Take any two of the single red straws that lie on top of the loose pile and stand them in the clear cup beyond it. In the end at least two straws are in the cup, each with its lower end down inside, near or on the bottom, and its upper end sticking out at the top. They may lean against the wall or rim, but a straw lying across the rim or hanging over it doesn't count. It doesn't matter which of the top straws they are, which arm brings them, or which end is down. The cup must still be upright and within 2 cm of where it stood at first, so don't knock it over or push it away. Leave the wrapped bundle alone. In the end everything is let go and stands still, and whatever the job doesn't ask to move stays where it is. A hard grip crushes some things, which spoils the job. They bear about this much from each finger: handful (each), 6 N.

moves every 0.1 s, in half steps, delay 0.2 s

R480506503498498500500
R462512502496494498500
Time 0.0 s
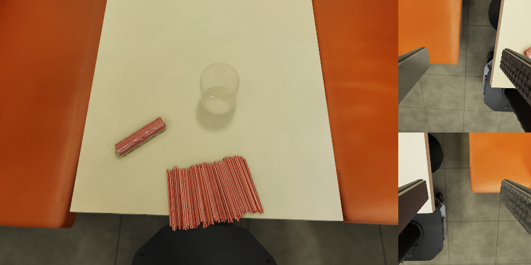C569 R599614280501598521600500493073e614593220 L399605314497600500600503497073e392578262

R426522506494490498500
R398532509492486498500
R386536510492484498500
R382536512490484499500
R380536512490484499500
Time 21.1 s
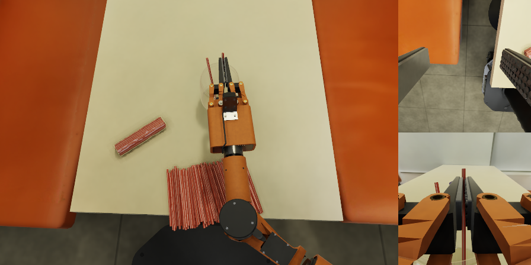C569 R509628339495506600600499505002e574601213 L399605314497600500600503497073e392578262

hold
R500500500500500500510
R500500500500500502510
R500500500500500500507
hold
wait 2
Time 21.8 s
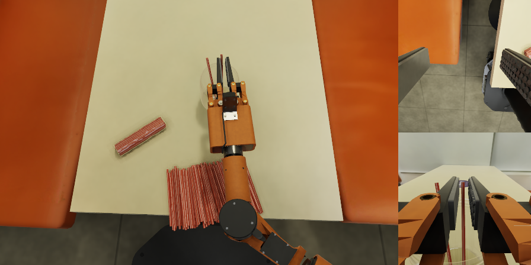C569 R509628339495506600600499505010e574601211 L399605314497600500600503497073e392578262

R501492482
R502484464
R529480440484500501540
R554474425470500500540e544518390
R570478430460500504539e543512404
R573482440456500504520
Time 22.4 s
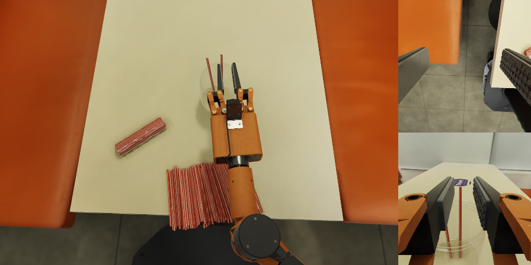C569 R514621328495516599600497505041e579603203 L399605314497600500600503497073e392578262

R562484455462502504508
R548488463470502502500
R533492476480500501500
R519494487488500503500
R510498493
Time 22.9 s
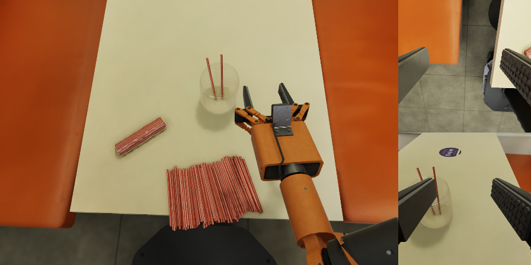C569 R528618317495545589600501505059e587604193 L399605314497600500600503497073e392578262

hold
hold
hold
hold
hold
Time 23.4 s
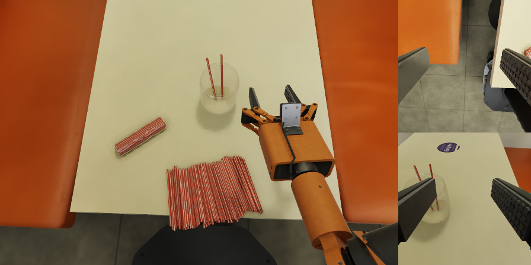C569 R529617316495547588600501505059e589604194 L399605314497600500600503497073e392578262

hold
hold
hold
hold
hold
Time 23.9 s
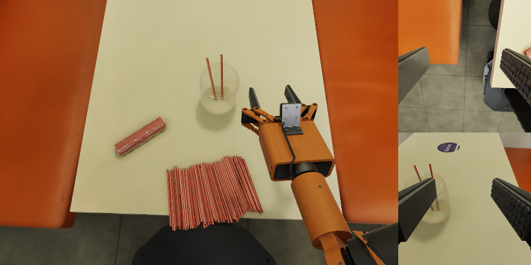C569 R529617316495547588600501505059e589604194 L399605314497600500600503497073e392578262

hold
hold
hold
